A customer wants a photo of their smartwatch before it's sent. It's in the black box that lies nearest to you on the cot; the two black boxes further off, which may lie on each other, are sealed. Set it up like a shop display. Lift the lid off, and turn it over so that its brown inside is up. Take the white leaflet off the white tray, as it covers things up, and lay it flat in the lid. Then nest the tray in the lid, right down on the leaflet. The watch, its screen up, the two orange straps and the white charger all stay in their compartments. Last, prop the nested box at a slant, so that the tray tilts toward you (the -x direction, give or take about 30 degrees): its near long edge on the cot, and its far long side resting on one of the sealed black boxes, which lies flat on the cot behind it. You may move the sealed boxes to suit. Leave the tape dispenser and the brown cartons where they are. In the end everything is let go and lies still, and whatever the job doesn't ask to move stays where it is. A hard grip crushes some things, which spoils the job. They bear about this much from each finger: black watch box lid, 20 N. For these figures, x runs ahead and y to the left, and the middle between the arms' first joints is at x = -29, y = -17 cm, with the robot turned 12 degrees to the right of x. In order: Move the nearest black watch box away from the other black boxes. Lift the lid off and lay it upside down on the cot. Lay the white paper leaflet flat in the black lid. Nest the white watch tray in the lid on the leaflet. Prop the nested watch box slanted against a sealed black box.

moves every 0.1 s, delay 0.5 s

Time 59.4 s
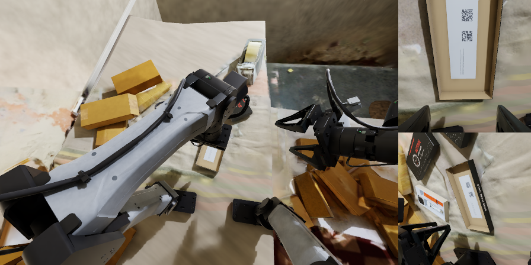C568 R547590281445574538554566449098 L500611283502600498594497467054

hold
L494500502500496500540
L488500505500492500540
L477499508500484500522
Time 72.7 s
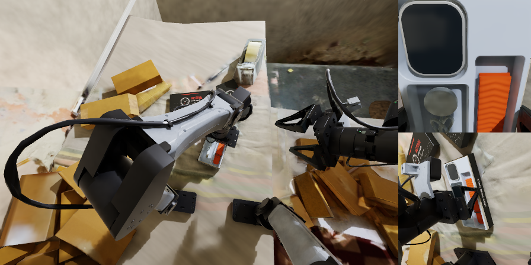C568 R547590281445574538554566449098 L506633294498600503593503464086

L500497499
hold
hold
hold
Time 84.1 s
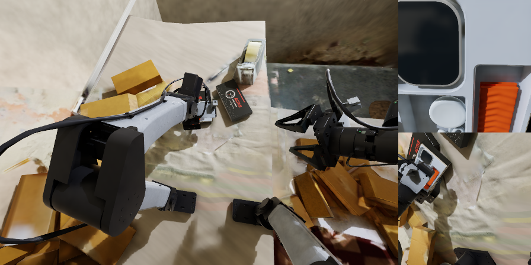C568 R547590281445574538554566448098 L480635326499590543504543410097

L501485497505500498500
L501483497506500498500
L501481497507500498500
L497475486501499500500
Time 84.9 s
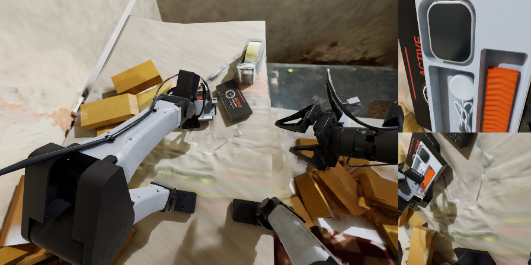C568 R547590281445574538554566448098 L480625326502586552505552415098

L502479505503499499500
L503493506
L502497504
L502497505
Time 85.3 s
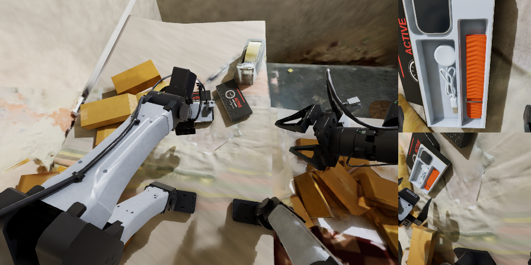C568 R547590281445574538554566448098 L476617314499591542504542409098

L502497505
L502497504
L502499503
L501501502
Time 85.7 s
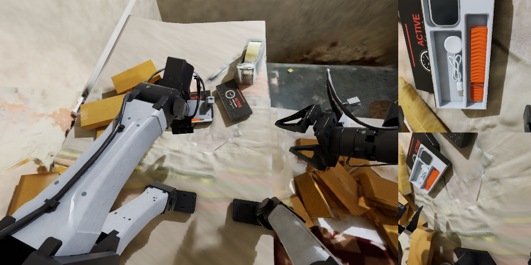C568 R547590281445574538554566448098 L476611313499590543504543410098

hold
hold
hold
hold
hold
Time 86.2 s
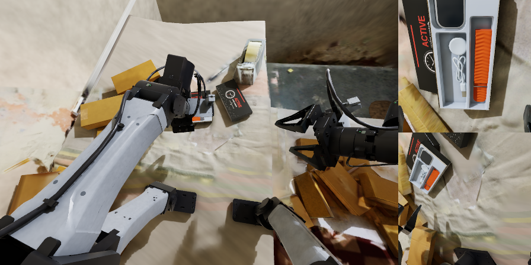C568 R547590281445574538554566448098 L476610314499590544505544410098

hold
hold
hold
hold
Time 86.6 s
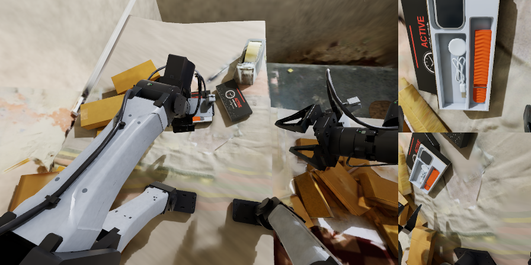C568 R547590281445574538554566448098 L477610314499590543505543410098

hold
hold
hold
hold
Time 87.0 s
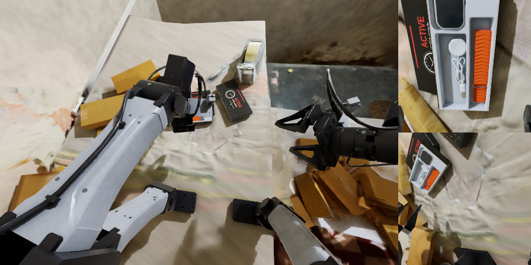C568 R547590281445574538554566448098 L477610314499590543505543410098

hold
hold
hold
hold
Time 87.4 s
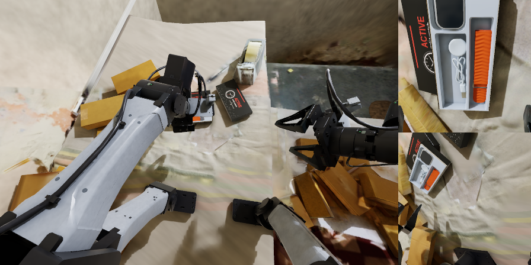C568 R547590281445574538554566448098 L477610314499590543505543410098

done
